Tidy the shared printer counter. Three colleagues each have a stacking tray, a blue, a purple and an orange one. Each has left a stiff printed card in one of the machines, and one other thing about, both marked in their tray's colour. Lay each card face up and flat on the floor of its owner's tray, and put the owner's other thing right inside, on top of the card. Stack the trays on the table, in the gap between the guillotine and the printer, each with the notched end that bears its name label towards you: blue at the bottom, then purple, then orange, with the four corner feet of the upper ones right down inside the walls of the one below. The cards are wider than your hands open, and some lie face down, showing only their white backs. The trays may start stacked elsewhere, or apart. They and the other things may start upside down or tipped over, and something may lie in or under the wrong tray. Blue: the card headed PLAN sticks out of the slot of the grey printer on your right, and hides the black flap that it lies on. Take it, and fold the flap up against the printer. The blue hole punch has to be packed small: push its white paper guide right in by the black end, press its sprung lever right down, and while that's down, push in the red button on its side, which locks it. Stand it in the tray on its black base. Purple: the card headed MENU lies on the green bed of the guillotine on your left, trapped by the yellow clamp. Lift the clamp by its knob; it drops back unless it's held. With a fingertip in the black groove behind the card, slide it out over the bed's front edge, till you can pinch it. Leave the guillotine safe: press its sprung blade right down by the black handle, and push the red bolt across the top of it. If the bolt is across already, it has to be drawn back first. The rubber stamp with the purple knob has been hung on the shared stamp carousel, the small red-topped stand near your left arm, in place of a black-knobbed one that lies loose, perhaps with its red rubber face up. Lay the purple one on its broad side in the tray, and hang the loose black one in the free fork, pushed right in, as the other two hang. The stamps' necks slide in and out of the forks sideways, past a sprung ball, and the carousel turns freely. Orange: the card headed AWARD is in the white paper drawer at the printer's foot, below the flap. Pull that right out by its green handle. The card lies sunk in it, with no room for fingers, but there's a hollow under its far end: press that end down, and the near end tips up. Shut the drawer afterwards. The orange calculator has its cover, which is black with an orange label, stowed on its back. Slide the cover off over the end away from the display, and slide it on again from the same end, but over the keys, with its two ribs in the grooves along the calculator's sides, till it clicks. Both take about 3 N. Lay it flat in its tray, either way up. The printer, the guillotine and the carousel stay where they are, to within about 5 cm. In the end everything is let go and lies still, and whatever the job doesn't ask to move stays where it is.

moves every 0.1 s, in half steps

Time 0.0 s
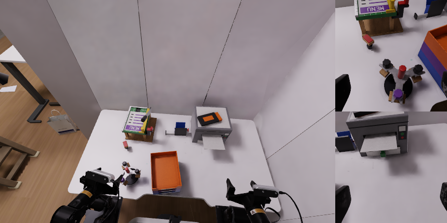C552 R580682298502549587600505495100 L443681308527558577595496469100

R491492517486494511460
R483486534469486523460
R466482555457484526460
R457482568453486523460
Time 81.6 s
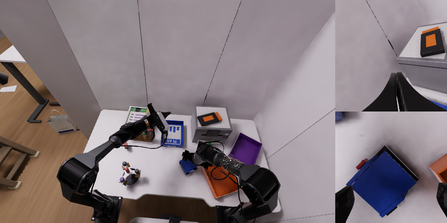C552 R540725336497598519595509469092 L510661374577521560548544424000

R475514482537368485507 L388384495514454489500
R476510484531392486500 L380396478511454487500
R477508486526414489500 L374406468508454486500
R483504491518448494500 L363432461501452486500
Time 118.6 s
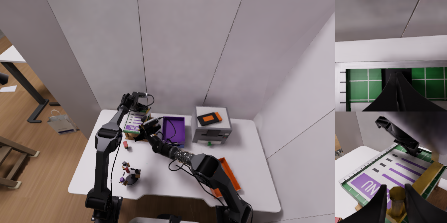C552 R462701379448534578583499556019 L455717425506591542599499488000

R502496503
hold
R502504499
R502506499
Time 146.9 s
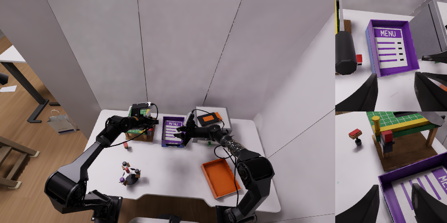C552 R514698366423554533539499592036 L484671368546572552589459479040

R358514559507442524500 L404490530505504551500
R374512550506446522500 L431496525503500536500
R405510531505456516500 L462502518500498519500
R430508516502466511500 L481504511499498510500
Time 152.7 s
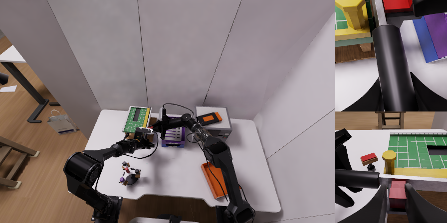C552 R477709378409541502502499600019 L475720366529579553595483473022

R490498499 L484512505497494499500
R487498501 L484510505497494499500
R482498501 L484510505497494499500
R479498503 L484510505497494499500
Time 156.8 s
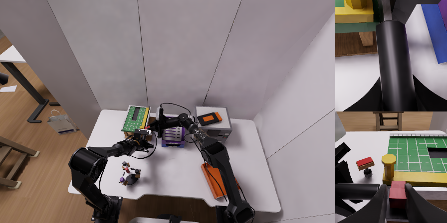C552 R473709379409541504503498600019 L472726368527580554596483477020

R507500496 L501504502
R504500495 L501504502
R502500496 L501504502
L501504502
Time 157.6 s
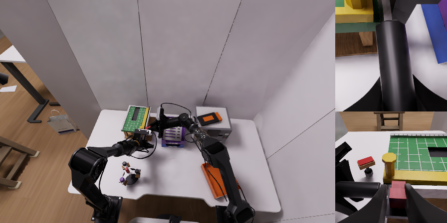C552 R473709379409540503502499600019 L472726368527580554596482477020

L501504502
R496500498 L501504502
R493500500 L501504502
R489498502 L501504502
R487498501 L501504502
R483498503 L501504502
R480498502 L501504502
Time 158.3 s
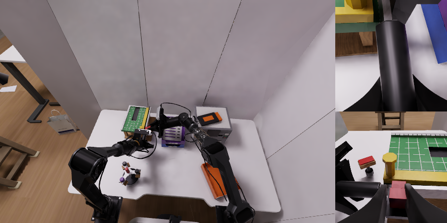C552 R473709379409541502501499600019 L472726368527580554596482477020

R480498502 L501504502
R483498503 L501504502
R485498502 L503504501
R486498504 L503504501
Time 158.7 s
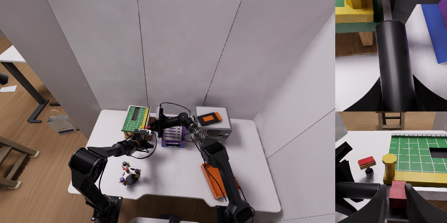C552 R473709379409541501501499600019 L472726368527580554596482477020

R486498504 L501504502
R486498504 L501504502
R488498503 L501504502
R492498502 L501504502
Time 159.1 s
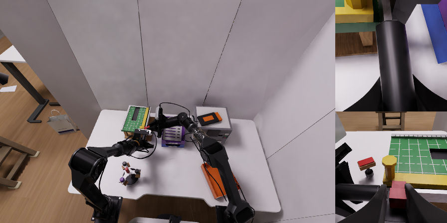C552 R472709379409541501501499600019 L472726368527580554596482477020

R492498502 L501504502
R494498501 L501504502
R494498501 L501504502
R494500501 L501504502
R494498501 L501504502
R494498501 L501504502
R494500501 L501504502
R494500501 L503504501
R494498501 L503504501
R494500501 L501504502
R494500501 L501498502
R494500501 L501492502
R494500501 L501488502
R494500501 L501486502
R494498501500502500517 L501486502501500502523
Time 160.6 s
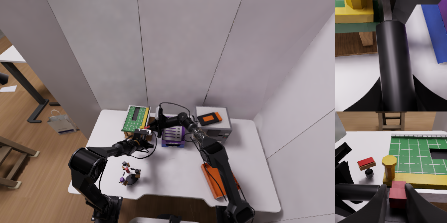C552 R471708379409541501500499600023 L472726367527580553596482478024

R494498501500502500517 L499488503501500502523
R501502506500504500510 L499486503501500502514
R517506518497506499500 L503484505
R520506518497506499500 L504484507
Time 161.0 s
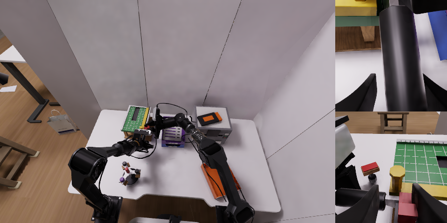C552 R468708377409541500499498600036 L471727367526582552596483479042

R520506518 L505482509507502500500
R535480512498506497500 L495458491504500500500
R546452503497506495500 L484436473
R556434457488516477526 L478410436503514505500
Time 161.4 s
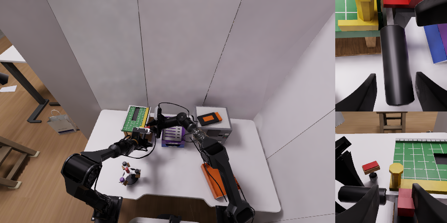C552 R472705376410543501502501600042 L470718365526579555596483478042

R558426414482524457526 L479398406504530514500
R568440380481536449513 L481410390505552527500
R572456364487542447500 L481426390508566537500
R579480367499546459500 L472456395504574546500
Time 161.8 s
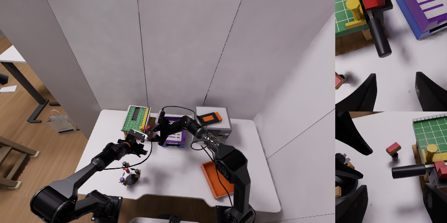C552 R482694355425566509520510597062 L467701349530580551587498452042

R583496378509548469500 L464476400497574550500
R550530393520544486500 L454500404486574550494
R517558399527538498500 L446510406477572551494
R476572424528526509500 L445518405467570543500
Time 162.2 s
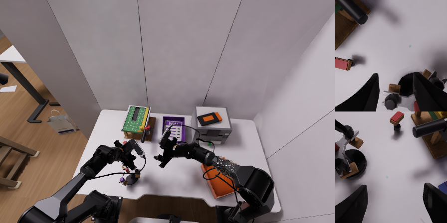C552 R490699335436573526541502591062 L462700334525590536562514423037

R451568445526516517500 L446520402459566536500
R436556455525504522500 L457516416459554525500
R434556451520498525500 L469510432465544516500
R433556423513488530500 L484506458476524507500
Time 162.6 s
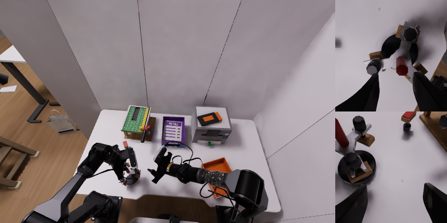C552 R481713322432563538546496589062 L454703319517598509530504405037

R433552403512482535500 L494504478486512504500
R447536411508482530500 L499504491493504500500
R462520429508484525500 L501504497
R477502462506488518500 L501504497
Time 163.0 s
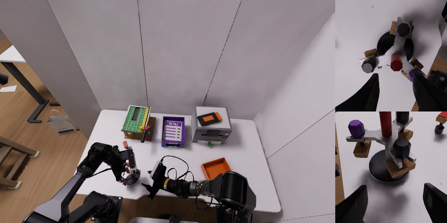C552 R474720308422552534539500592062 L453702317517598507527502404037

R486496485506492510500 L501504497
R491494496504496507500 L501504497
R493496497505496504500
R495496499
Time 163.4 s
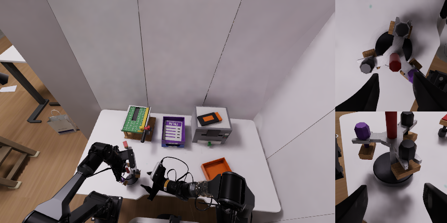C552 R473720307420550533538500592062 L453703317517598505527500404037

R496496500
R497498499
hold
hold
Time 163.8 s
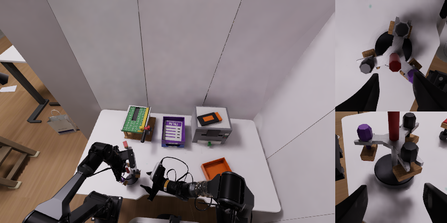C552 R472720307419549533537499593062 L453703317517598505527500404037

hold
hold
L504520500
L508538502
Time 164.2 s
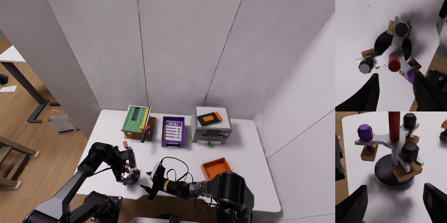C552 R472720307419548533537499593062 L453704317517599504527499404037

L511550503
L513550506
L511540507
L509532507
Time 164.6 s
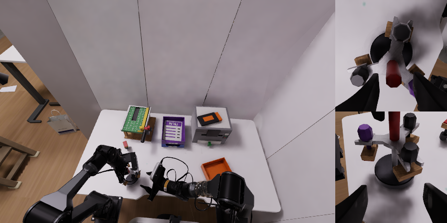C552 R472720307419548533537499593062 L455712317516599502526498403037

L506520506
L505512504
L504506502
L503504501
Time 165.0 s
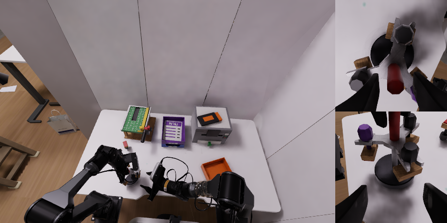C552 R472720307419548533537499593062 L455713317516599503526498404037

L503504501503498501495
L503504501503498501495
L501504502500498500492
L498502501501500502492
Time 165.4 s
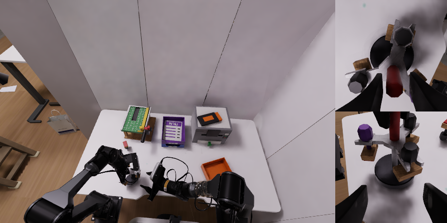C552 R472720307419548533537499593062 L456714317517599503527499404027

L498500501501500502492
L498500501500500500492
L498500501500500500492
L498500501500502500492
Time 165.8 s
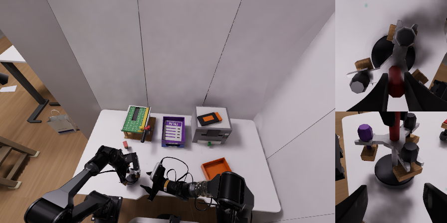C552 R472720307419548533537499593062 L456714318516599504528499404016

L499500498500502500493
L498500497498500501493
L499500498498500501495
L499500498500500500506
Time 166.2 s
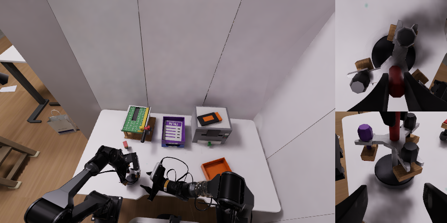C552 R472720307419548533537499593062 L456714318516599504528500404016

L500500500500470500500
L500500500500440500500
L499500498499410498500
L499500498499396498500
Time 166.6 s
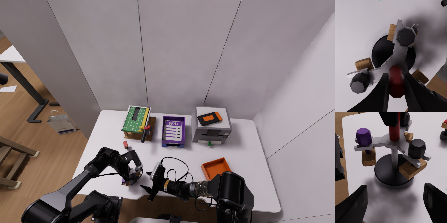C552 R472720307419548533537499593062 L455714319514599509557499418016

L497500499499392498500
L497500499499390498500
L497502499502390499500
L499500498502390499500
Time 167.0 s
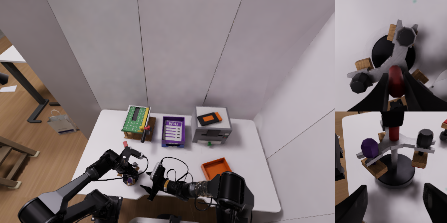C552 R472720307419548533537499593062 L454714321506599515594500465016

L499500498502388499500
L496502498499384498500
L498500501499400498500
L501498502500418500500
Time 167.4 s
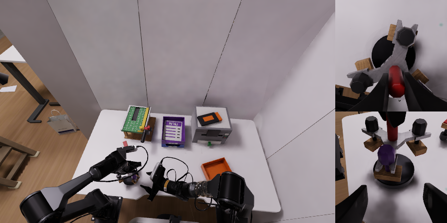C552 R472720307419548533537499593062 L451714321497599517598499520016

L504498502502454499500
L504498502502478499500
L504498502
L505498501
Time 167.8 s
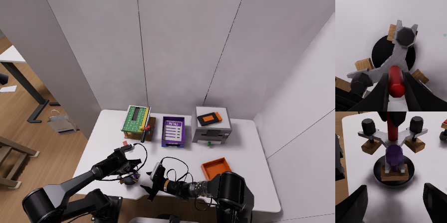C552 R472720307419548533537499593062 L451714321494599516592499539016

L505498501
L505498501
L504498502
hold
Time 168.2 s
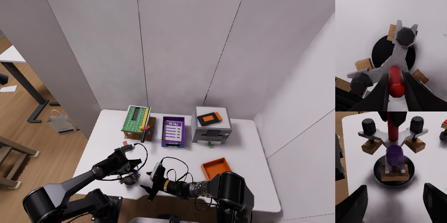C552 R472720307419548533537499593062 L451714321494599516592500539016

hold
hold
hold
hold
L502502499500500500524
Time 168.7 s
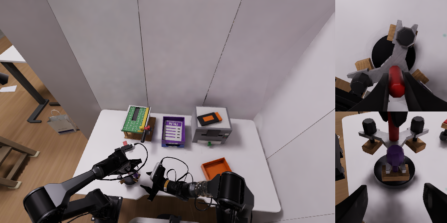C552 R472720307419548533537499593062 L451714321493599516592500539021

L502502499500500500524
L500500500500500500514
hold
hold
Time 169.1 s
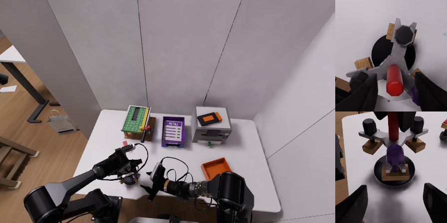C552 R472720307419548533537499593062 L451714321493599516592500538040

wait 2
R480512510 L496476509
R459524517 L494452517
R443530525 L478472569500498500500
R438526528499498503500 L462506611
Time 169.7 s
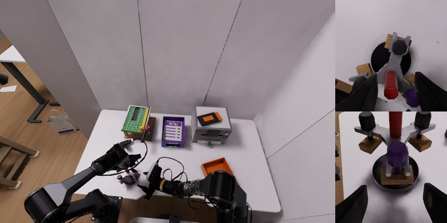C552 R468724308419550532536499593062 L450709325494598516592499540040

R447518525 L453534644503500501500
R459512522 L454548660
R476506514 L457542654506502499500
R488502512 L462538644
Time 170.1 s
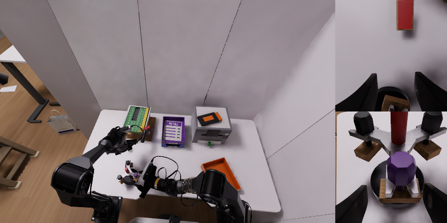C552 R461728311418549531535498594062 L441718352492599514591501542040

R495498508 L471526608
R497496507 L482518578503500498500
R497496507498502501460 L491508543
R497496507498502501460 L496502521
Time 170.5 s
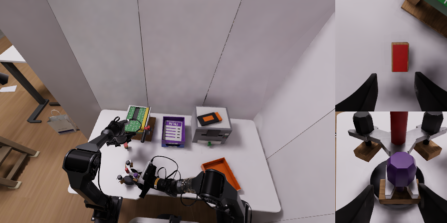C552 R461728311419549531535499594044 L438722363493599514590500543040

R497496507498502501460 L499498510
R498496504500500500460 L502496508
R499496503501500502460 L502496508
R499496503501500502460 L502496508
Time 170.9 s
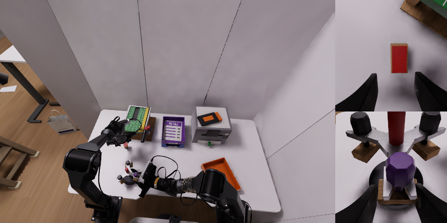C552 R461728312419549531535499594042 L438722364493599515591500542040

R498496501 L501496506
L502498503
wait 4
R508494498
R515492494
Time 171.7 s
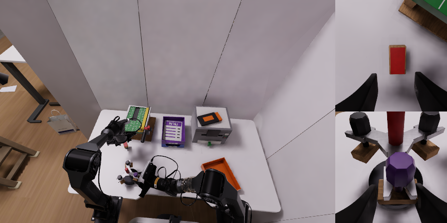C552 R461728312419549531535499594041 L438722364493599515591500542040

R537492485
R558496477
R564488474
R558480477
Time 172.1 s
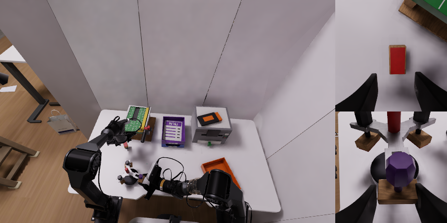C552 R469727309419549531535499593041 L438722364493599515591500542040

R537480485
R520488490
R510496494
R507500496
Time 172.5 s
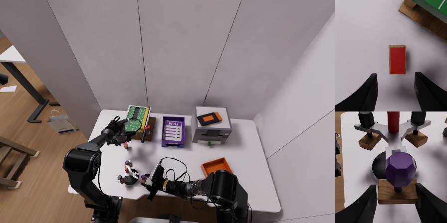C552 R471724308418548532536499593041 L438722364493599515591500542040

R507500496
R507500496
R507500496
R502500496
hold
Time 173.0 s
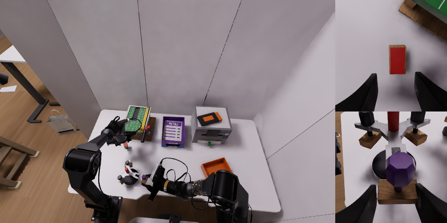C552 R472724308418549532536499593041 L438722364493599515591500542040

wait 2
R519474505513490487490 L499522505
R538450512527480475490 L498546513500502500500
R560436534550464451490 L499562514
R575440551567454432490 L498568513
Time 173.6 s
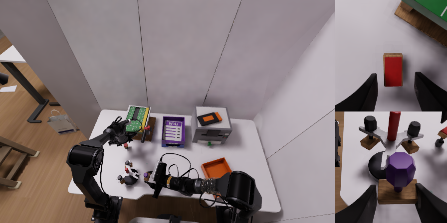C552 R476716309420552530526485595041 L439727367494598516591498542040

R563462563565456429490 L496556505
R546478566559460435490 L494542501
R531494563546468445490 L493526497
R524502563537474452490 L494514494
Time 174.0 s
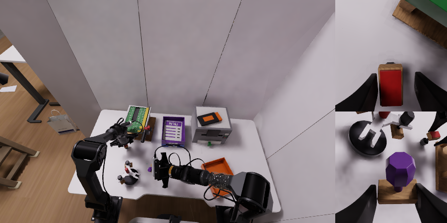C552 R485711320435568533489448585041 L439734368495598516591498541040

R531500587542466442490 L494508494
R542502613549458426490 L493506492
R563500630547454411490 L493506492498500504460
R582496633543454404490 L495506491499502503460
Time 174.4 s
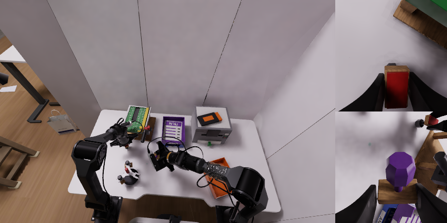C552 R492709338454579541450439562041 L439734368494598517591498541025

R597494640536456400490 L496506493498502501476
R608492645530456398490 L498506492498502501477
R597504654520464404490 L498506492498502501477
R584516660512470411490 L498504492
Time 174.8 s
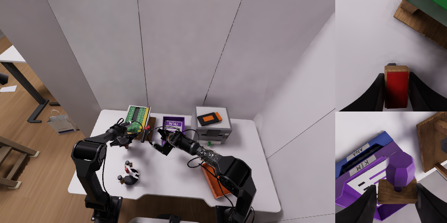C552 R506707364486586549413466535041 L438734368494598517591498541024

R572538648503478424490 L499504494
R567554632498484434490 L499504494
R553570589495492452490 L499484494
R540578551495496468490 L498462492
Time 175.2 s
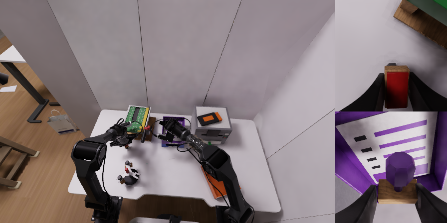C552 R515715384509586550404495527041 L438734368494598517591499540024

R524578521494500482490 L498438485
R514572508497500490490 L500414484
R507558503 L502418492
R507550500 L506428499
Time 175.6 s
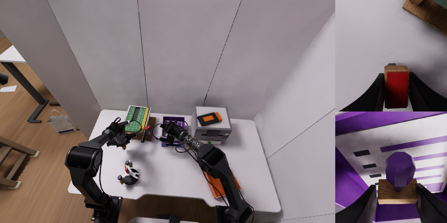C552 R516725386512586549403499525041 L437725363492599514592502540024

R507534500 L506450506
R509522499 L509464511505498497490
R509514499 L508474514505498497490
R509512499 L508476514505498497490
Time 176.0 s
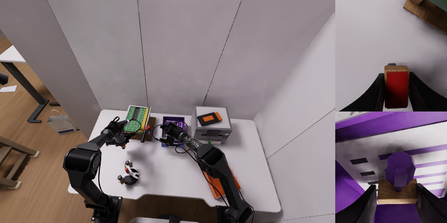C552 R516727386512586550403499525041 L437723363492599513592502540024

R508512498498502497517 L506476515507498496490
R508512498498502497517 L506476515507498496490
R508510498498502497514 L507480512505498497490
R506508499 L504488507
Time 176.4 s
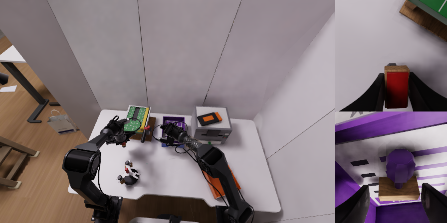C552 R516728386513586549403500525057 L437721364493599516591500541024

R506506499 L502494503
R506504499
R504500500
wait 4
R499476479496500498500
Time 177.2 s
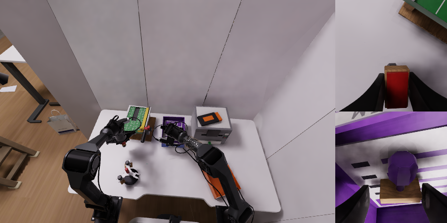C552 R517728386514586549403501526057 L437720365493599516591500541024

R496452458492500495500
R492398440494504501500
R481352430497506511500
R481342414493528539500
